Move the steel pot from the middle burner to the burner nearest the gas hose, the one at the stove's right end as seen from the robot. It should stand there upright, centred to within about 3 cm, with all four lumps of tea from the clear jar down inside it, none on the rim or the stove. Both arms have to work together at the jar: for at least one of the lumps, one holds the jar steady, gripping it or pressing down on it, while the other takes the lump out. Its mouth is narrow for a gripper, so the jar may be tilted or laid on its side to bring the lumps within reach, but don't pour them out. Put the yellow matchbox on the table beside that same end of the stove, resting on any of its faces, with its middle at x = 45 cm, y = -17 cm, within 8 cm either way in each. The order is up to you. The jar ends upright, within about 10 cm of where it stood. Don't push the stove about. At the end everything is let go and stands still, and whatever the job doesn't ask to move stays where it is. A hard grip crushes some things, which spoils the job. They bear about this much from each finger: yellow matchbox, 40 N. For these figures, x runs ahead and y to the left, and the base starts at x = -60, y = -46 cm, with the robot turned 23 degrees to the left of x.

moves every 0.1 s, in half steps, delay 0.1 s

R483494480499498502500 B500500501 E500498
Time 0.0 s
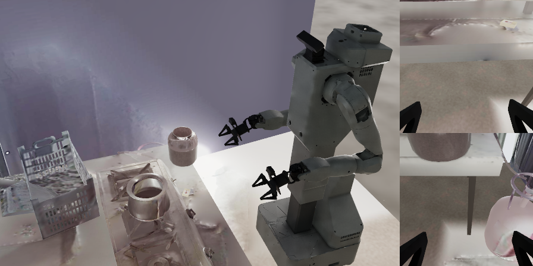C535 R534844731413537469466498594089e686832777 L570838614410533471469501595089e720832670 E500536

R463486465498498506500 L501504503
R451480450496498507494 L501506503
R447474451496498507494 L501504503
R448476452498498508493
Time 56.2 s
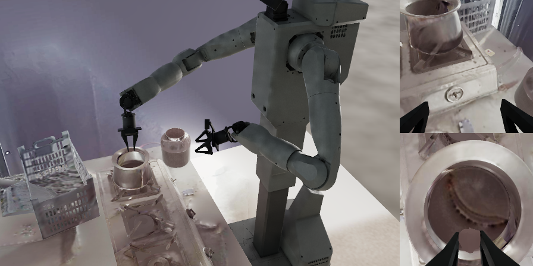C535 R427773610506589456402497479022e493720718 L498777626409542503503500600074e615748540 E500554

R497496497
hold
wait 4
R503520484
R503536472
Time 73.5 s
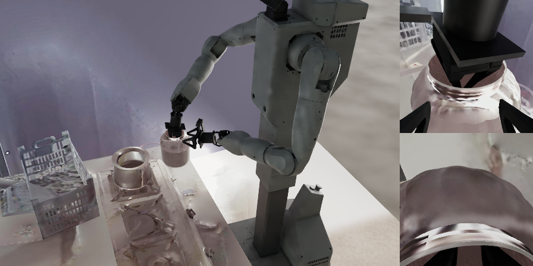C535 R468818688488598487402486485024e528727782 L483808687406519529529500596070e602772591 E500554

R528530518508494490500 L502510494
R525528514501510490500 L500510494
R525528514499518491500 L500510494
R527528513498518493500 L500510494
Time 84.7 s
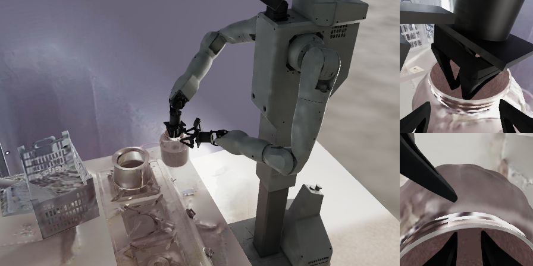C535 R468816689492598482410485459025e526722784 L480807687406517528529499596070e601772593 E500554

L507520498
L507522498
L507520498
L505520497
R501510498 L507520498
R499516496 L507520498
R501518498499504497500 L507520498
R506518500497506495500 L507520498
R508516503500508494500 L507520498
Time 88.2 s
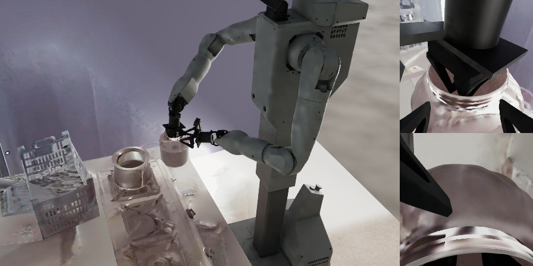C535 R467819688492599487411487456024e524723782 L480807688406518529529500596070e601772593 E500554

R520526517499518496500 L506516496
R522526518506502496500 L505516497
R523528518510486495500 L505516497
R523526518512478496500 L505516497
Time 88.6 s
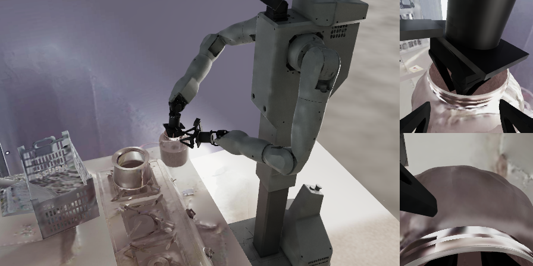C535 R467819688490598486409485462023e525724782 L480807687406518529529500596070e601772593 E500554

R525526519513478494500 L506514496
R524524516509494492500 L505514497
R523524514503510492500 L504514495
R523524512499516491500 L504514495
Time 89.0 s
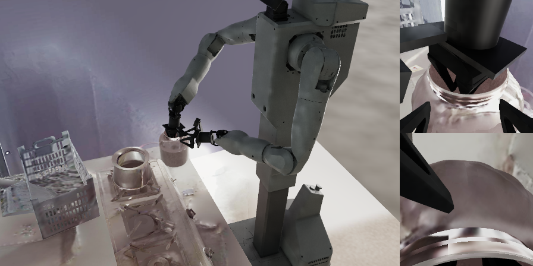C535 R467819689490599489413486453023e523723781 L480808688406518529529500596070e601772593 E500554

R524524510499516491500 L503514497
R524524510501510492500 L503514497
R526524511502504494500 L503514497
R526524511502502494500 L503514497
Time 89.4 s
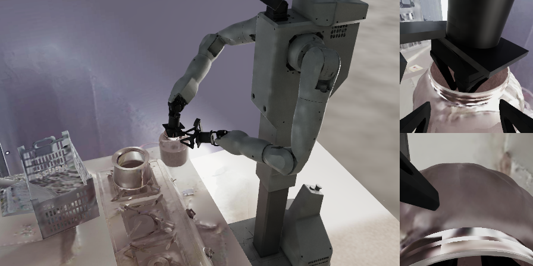C535 R467819689491599488409487460022e524724782 L480808687406518529529500596070e601772593 E500554

R524524510502502494500 L503514497
R526524511503502492500 L503514497
R526524511503502492500 L503514497
R526522511502502494500 L503514497
R524522510502502494500 L503514497
R526524511503502492495 L503514497
R526524511503500492495 L503514497
R524522510502500494492 L503514497
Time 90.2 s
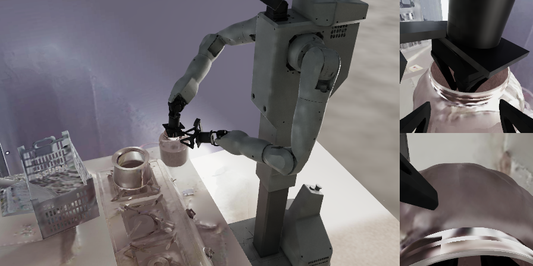C535 R467819689491599488409487461021e524724782 L480808687406518529529500596070e601772593 E500554

R522522511504500495492 L503514497
R522522511504500495495 L503514497
R522522509502500494495 L503514497
R522522509502500494506 L503514497
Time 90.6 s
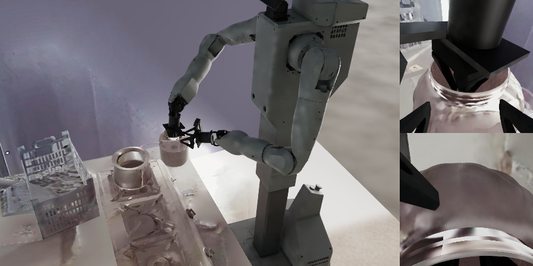C535 R467819689491599488409487461019e524724782 L480808687406518529529500596070e601772593 E500554

R522522509 L503514497
R522522511 L503514497
R524522510502500494500 L503514497
R522522509 L503514497
R522522511 L503514497
R522522509 L503514497
R522522509 L503514497
R513510504 L503514497
R504498501 L503514497
R504494501504500495500 L503514497
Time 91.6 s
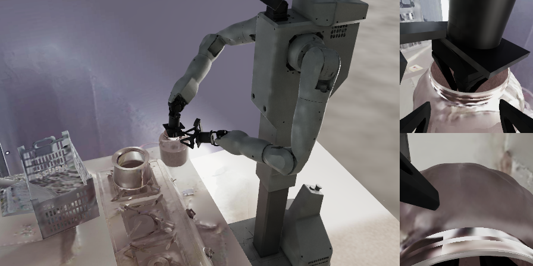C535 R467819689492599488409488461019e524724782 L480808687406518529529500596070e601772593 E500554

R504492501 L505514497
R506494502 L503514497
R507494504 L504514495
R508496503 L504514495
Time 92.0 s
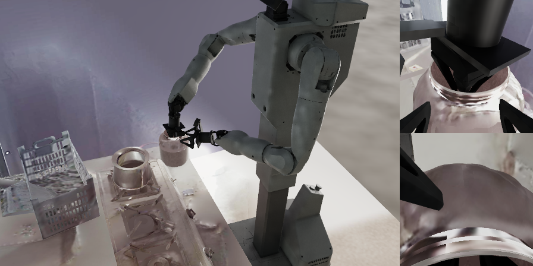C535 R468819690493599489409490461019e524724781 L480808687406518529529500596070e601772593 E500554

R506498500 L503514497
R504500501 L503514497
R504500499 L503514497
R504500501 L504514495
R504500501 L503514497
L503514497
L503514497
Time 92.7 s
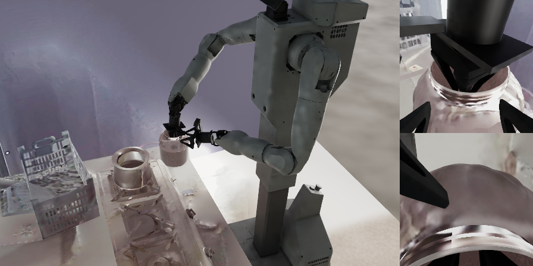C535 R468818690494599490408490461019e524723782 L480808687406518529529500596070e601772593 E500554

L503512497
L503514497
R503506499500498500514 L503514497
R504510495500496500506 L503514497
R506514494500494500500 L504514495
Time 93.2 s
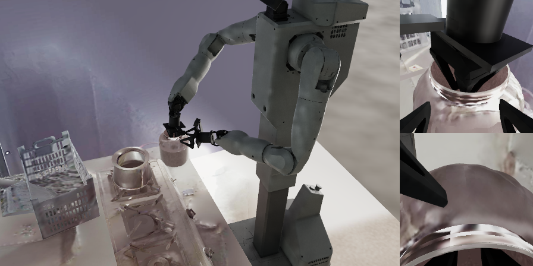C535 R468818689494599489409490460025e524723782 L480808687406518529529500596070e601772593 E500554

R506516494500494500500 L503514497
R506516496499500497500 L503514497
R509518497499506496500 L503514497
R511520497497510495500 L503512497
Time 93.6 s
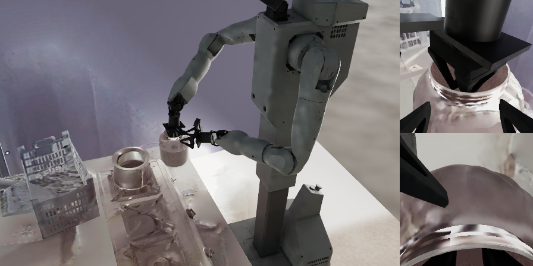C535 R468818689495599489409490459025e523723781 L480808687406518529529500596070e601772593 E500554

R513522498497512495500 L503514497
R513524498500498500500 L504514495
R513524500501484504500 L504514495
R515524501502478507500 L503514497
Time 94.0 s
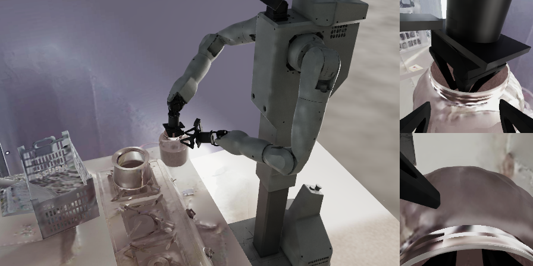C535 R467818689494599488408490461025e524724782 L480808687406518529529500596070e601772593 E500554

R516524503502478507500 L503512497
R519526506504496501500 L503512497
R523528508504514495500 L503512497
R524530510507522492500 L503512497
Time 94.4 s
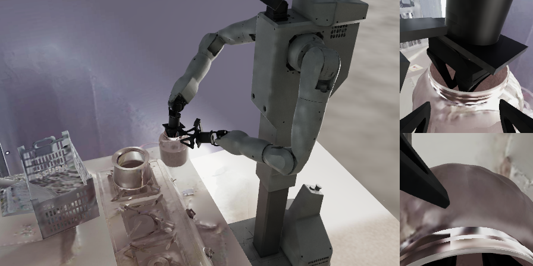C535 R467818689490599487412486454025e524723782 L480808687406518529529500596070e601772593 E500554

R527530509508522490500 L503512497
R525530506504506493500 L503512497
R526530504500490494500 L503512497
R526530504499482496500 L503512497
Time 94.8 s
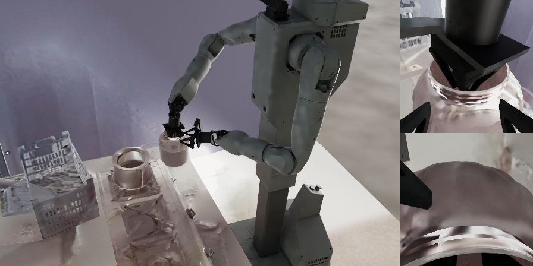C535 R467819689491599490408488462024e524724781 L480808687406518529529500596070e602772593 E500554

R526530504499482496500 L501512496
R525530506501488496500 L503512497
R525530508502496494500 L501512496
R525530508 L503512497
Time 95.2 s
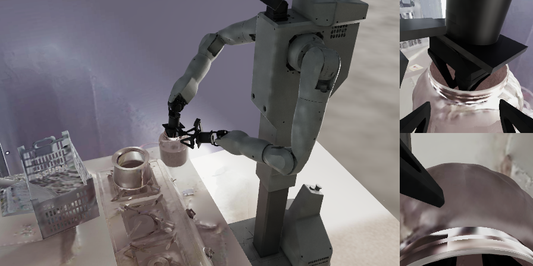C535 R467819689491599488412486455024e524723782 L480808687406518529529500596070e602772593 E500554

R525530508 L501512496
R525530508 L501512496
R525530508 L503512497
R525530508 L503512497
R525530508 L503512497
R525530506500506494500 L501512496
R526528504496512492500 L503512497
R526530504494516492500 L501512496
R526530504494516492500 L501512496
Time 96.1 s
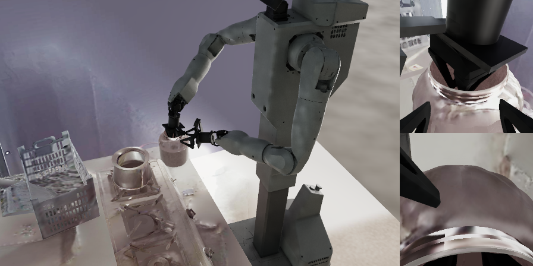C535 R467819688492599485410486459024e524724782 L480808687406518529529500596070e602772593 E500554

R524530504496502499500 L503512497
R522530503496488505500 L503512497
R520528504497480509500 L503512497
R520528504499480510500 L501512496
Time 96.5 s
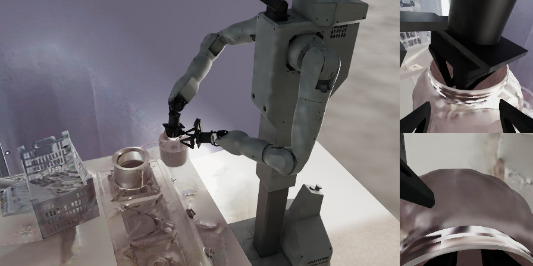C535 R466818688489597481410482459024e526724783 L480808687406518529529500596070e602772593 E500554

R523530508502496501500 L503512497
R527530509504514493500 L503512497
R527530509503522491500 L503512499
R527530507504522489500 L501512496
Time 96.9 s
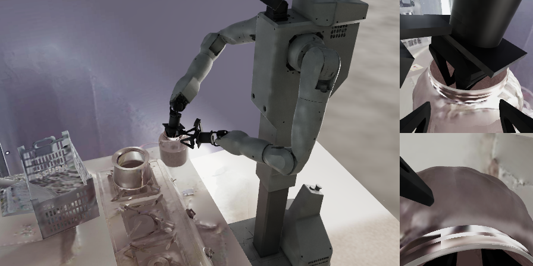C535 R465818688484597480411477460024e526723784 L480808687406518529529500596070e602772593 E500554

R528528505503506491500 L501510496
R529528501502492494500 L501510498
R528528503501484496500 L503512499
R527528502501482496500 L501510498
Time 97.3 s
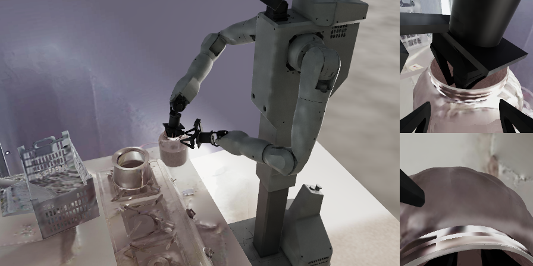C535 R465819688485597480410478462023e527724784 L480808687406518529529500596070e602772592 E500554

R528528505502488494500 L501510498
R528528505502494494500 L501510498
R528526505502498494500 L501510498
R527526507502498494500 L501510498
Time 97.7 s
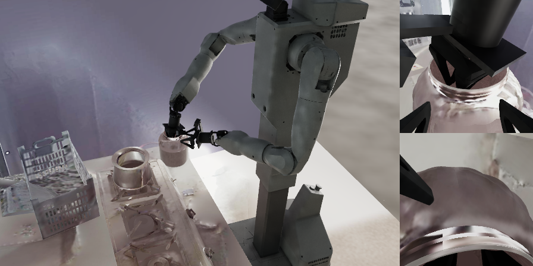C535 R465819687485597479413477457024e526723784 L480808687406518529529500596070e602772593 E500554

R527528507502498494500 L501510498
R527528507502498494500 L501510498
R527528507502498494500 L501510498
R527528507502498494500 L501510498
R525528506500506494500 L501510498
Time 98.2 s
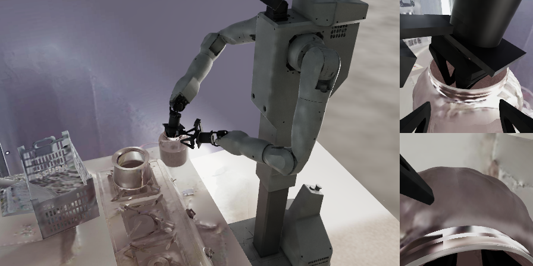C535 R465819687485597478413477457024e527723784 L480808687406518529529500596070e602772593 E500554

R525530506500512494500 L501510498
R523530508498516493500 L501510498
R523532506498518493500 L501510498
R525532508504502495500 L501510498
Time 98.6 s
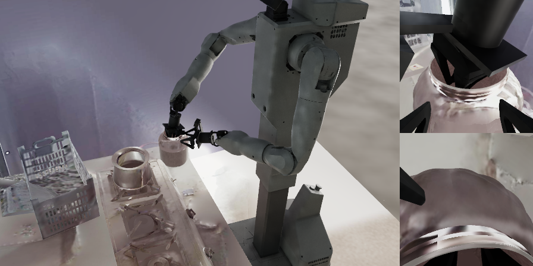C535 R465819687484596477410476464023e527724784 L480808687406518528529500596070e602772593 E500554

R528532509509488497500 L503510499
R528532509512480496500 L503510499
R530532512515478494500 L503510499
R530532510507492492500 L501510498
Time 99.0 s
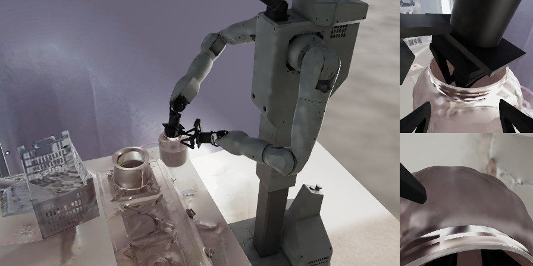C535 R464819687484596479413476457024e527724784 L480808687406518528529500596070e602772593 E500554

R527530507501508490500 L501510498
R529530508497516489500 L501510498
R528528505497516491500 L501510498
R530528506499510491500 L503508499
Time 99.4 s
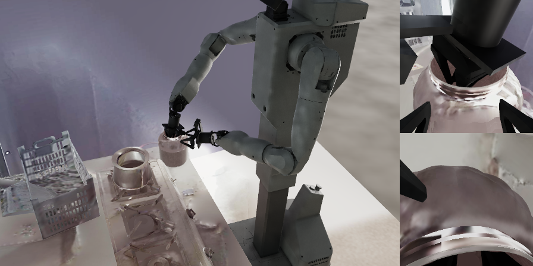C535 R464819688485597479411478460023e526724784 L480808687406518528529500596070e602772592 E500554

R530528506501504492500 L503508499
R530528506503502492500 L503510499
R530528504503502492500 L501508498
R530528504503500492500 L503508499
R530528506503500492500 L501510498
R530528506503502492500 L501510498
R530528504503500492500 L500508500
R530528504503500492495 L502508501
R530528504503500492495 L503508499
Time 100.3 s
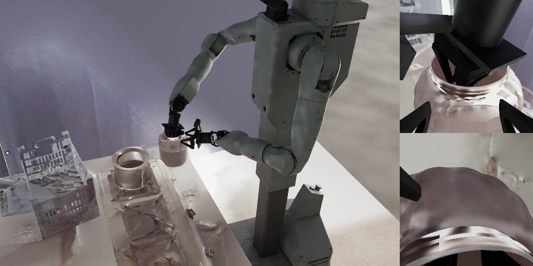C535 R464819688485596478410478463023e527724784 L480808687406518528529500596069e602772592 E500554

R530528504503500492495 L501508498
R530528506503500492506 L501508498
R530528504503500492500 L501510498
R530528506503500492500 L503508499
R530528506503500492500 L502508501
R530528506503500492500 L501508498
R530528506503502492500 L501508498
R530528506503502492500 L502508501
R530528504503500492500 L503508499
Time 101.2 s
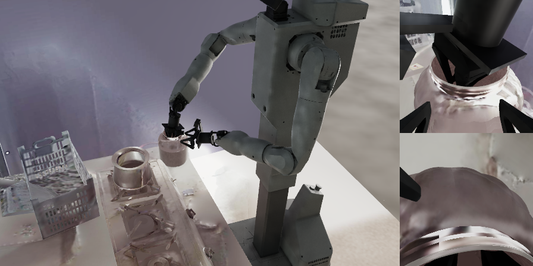C535 R464819688485596478410478463023e527724784 L480808687406518528529500596069e602772592 E500554

R530528506503500492500 L501508498
R530528506503500492500 L501508498
R518512504503500492500 L502508501
R508496503503500492500 L500508500
R508480507502500494500 L501510498
R505462510 L501508498
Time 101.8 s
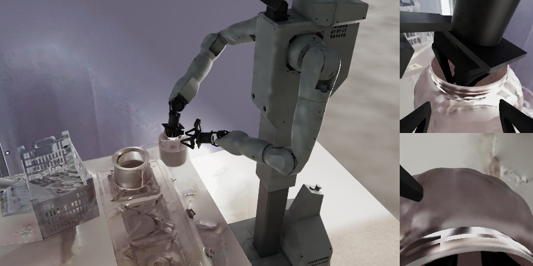C535 R465819688487597479409480463023e527723784 L480808687406518529529500596069e602772592 E500554

R508446509499500497500 L499508496
R504440514 L499508496
R494430513497504497500 L499508496
R489418509494506494500 L499508496
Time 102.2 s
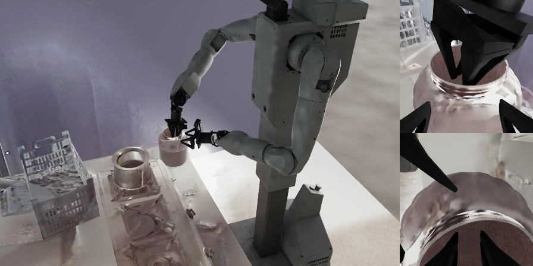C535 R470810689493597478409485462023e527719788 L481809687406519529529500596069e602772593 E500554

R487414506493508496500 L499506496
R491416508493508496500 L499508496
R496452507497504497500 L499508496
R493486508 L499508496
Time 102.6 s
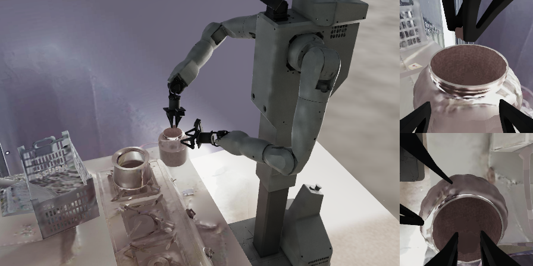C535 R469793689497596473407488467023e527712792 L481809687406519529529500596069e602772593 E500554

R494504506 L499508496
R497506501 L499506496
R495506503 L499506496
R496504501 L499508496
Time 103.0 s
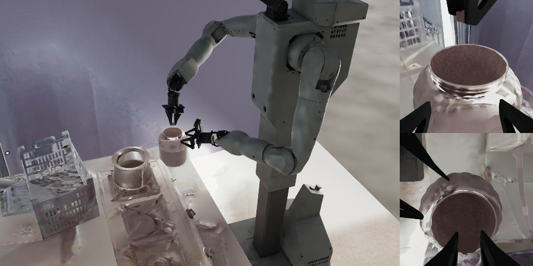C535 R468791690496596473406487467023e527711793 L481809687406519529529500596069e602772593 E500554

R496504499 L499508496
L499506496
L499508496
L499508496
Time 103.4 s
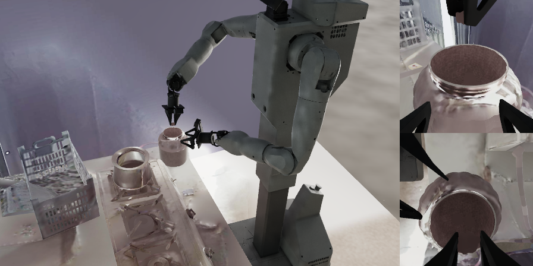C535 R468792690496596473406487467023e527711792 L481809687406519529529500596069e602772593 E500554

L499506496
R489490477497502497500 L499508496
R478478453494502494500 L499508496
R472472432492502493500 L499508496
R465462423491504495500 L499508496
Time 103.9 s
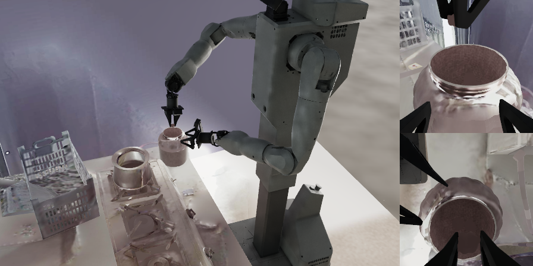C535 R467791686499596473406490468023e525713789 L481809687406519529529500596069e602772593 E500554

R465464427492504493500 L499506496
R468470430494502494500 L499508496
R468470430494504494500 L499508496
R469466429491504495500 L499508496
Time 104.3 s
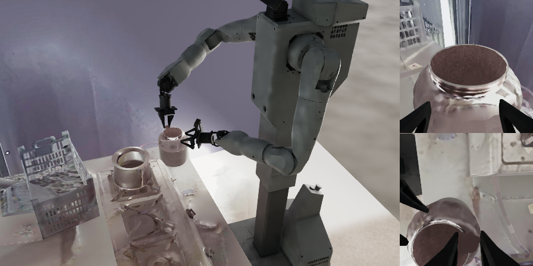C535 R461785673503595469404494472023e518718780 L481809687406519529529500596069e602772593 E500554

R469466429491502495500 L499508496
R470470431492502493500 L499508496
R468470430494504494500e468526437 L499508496
R467472428494502494500e469524435 L499508496
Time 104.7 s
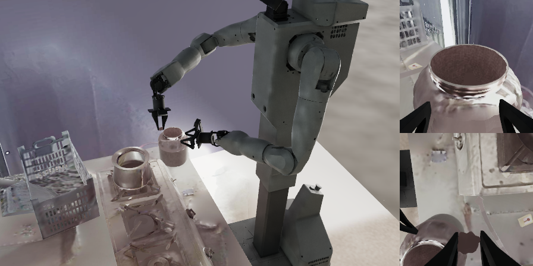C535 R455779660507593464403497474023e511721770 L481809687406519529529500596069e602772593 E500554

R468478426494502494500 L499506496
R470480427494502494500 L499508496
R467482428495500496500 L499508496
R465482427495500496500 L499508496
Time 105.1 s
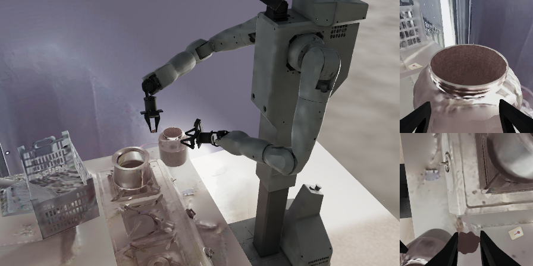C535 R448774647509591460403500477023e505724757 L481809687406519529529500596069e602772593 E500554

R463484427495500496500 L499508496
R465486427 L499508496
R465492429497498497500 L499508496
R465492427 L499508496
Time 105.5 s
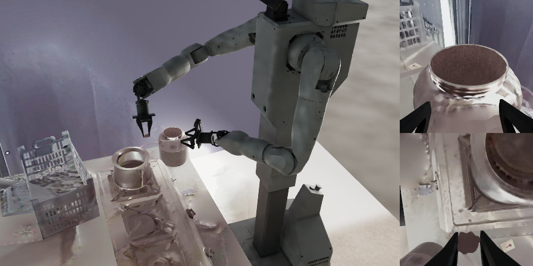C535 R441772634512590458403503478023e500724744 L481809687406519529529500596069e602772593 E500554

R461494428499498497500 L499508496
R461492426 L499508496
R461492426496498499500 L499508496
R464492425496496499500 L499508496
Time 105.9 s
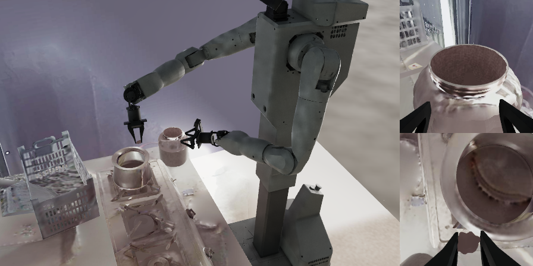C535 R433772621514590458403504477023e495723728 L481809687406519529529500596069e602772593 E500554

R469506429 L499508496
R475514430499498497500 L499506496
R489532437 L499506496
R498546442 L499508496
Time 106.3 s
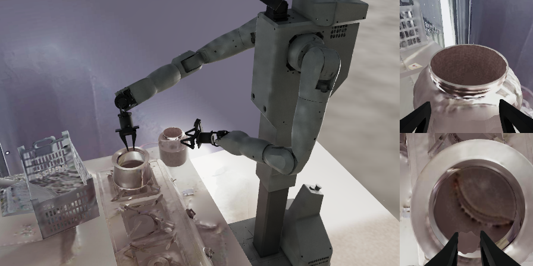C535 R427774609516589457403506476023e493721712 L481809687406519529529500596069e602772593 E500554

R507558454 L499508496
R511562460 L499508496
R512544477 L499508496
R513542481 L499506496
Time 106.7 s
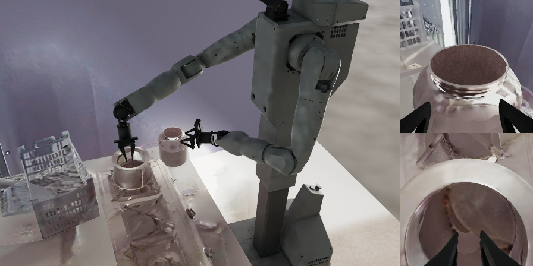C535 R427782600516589457403505476023e494722701 L481809687406519529529500596069e602772593 E500554

R511540480 L499508496
R505540485 L499508496
R509528484 L499508496
R509522486e512514477 L499508496
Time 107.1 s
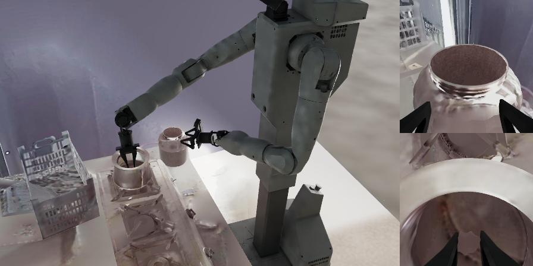C535 R428789598516589457403505476023e496724697 L481809687406519529529500596069e602772593 E500554

R504520489 L499508496
R508524488 L499508496
R509524491 L499508496
R508520490 L499508496
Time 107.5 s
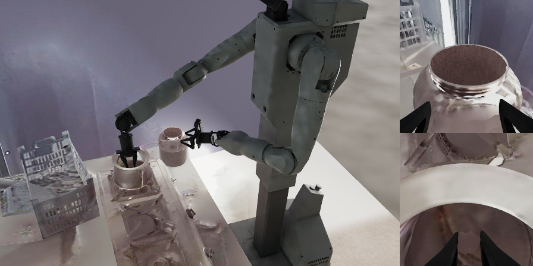C535 R429792596515589457403505476023e498726693 L481809687406519529529500596069e602772593 E500554

R505518491 L499508496
R505518491 L499508496
R504516493 L499508496
R504512495 L499508496
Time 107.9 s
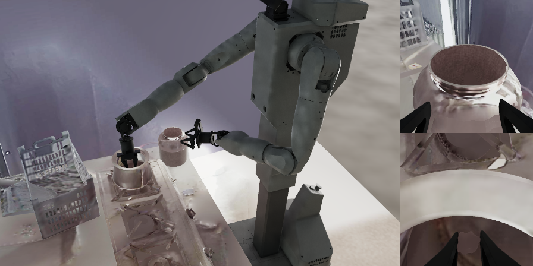C535 R429795594515589457403505476023e499726691 L481809687406519529529500596069e602772593 E500554

R503506497 L499508496
R503504499 L499508496
L499508496
L499508496
R499504502 L499508496
L499508496
L499508496
R500502500500500500514 L509480491497500497500
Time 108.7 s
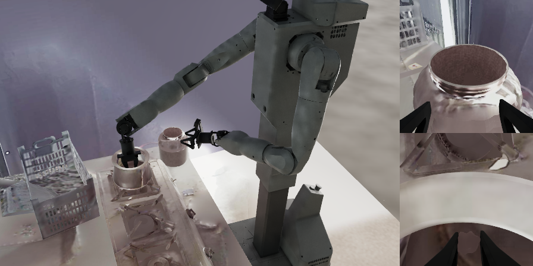C535 R430795594516589457403505475023e499727690 L481809687406519529529500596069e602772592 E500554

R500502500500500500511 L518452483497502495500
R500502500500500500507 L513454485
R498492506 L511444474503498503500
R496482511 L515442463502496501500
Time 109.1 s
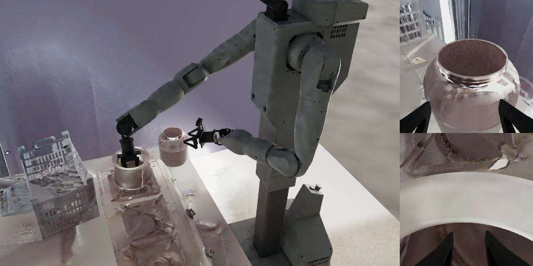C535 R430795594516589457403505475033e499727691 L485807684408526529530502595069e605771586 E500554

R491462520 L522430453504494501500
R485452531 L522446435502490501500
R484446537 L523456432500490500500e549494461
R484446537 L525456437500492500500e550494464
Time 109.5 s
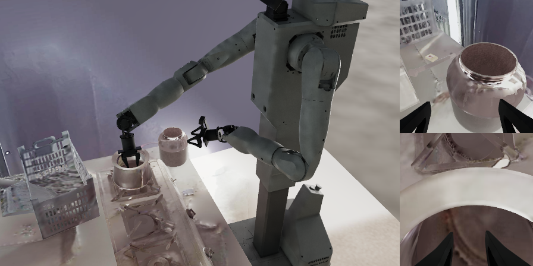C535 R430790597517589458404506474033e497726696 L490800674408531525526501596069e611770579 E500554

R481438532 L522452440503492499500
R482438530 L518450441504492501500
R487444534 L510450434504490501500
R492452535 L506450430501488503500
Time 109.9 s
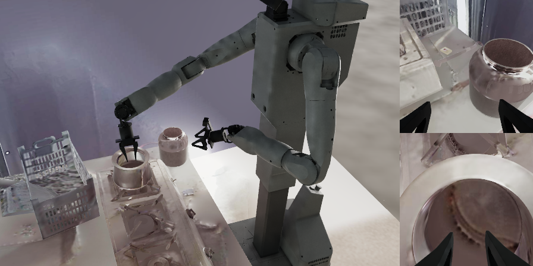C535 R428778603517589458404506474033e494723705 L495795660409536519521501598069e620767571 E500554

R501464542 L506450432501488503500e539492477
R506472546 L503448435501490503500e542492482
R513482551501502503500 L504452436504490501500
R517490556 L507452441504492501500
